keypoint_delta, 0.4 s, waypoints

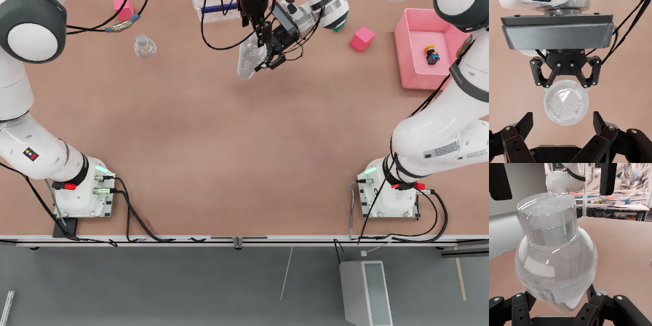R 32 841 656, -81 34 -48, -51 1 86, 70. L 35 726 660, 1 100 1, 51 1 -86, 86. Camera 1035, 1 94 33, 100 -1 0

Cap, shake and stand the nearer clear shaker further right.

R562523494491516532526514466 L502447501502499495498499503
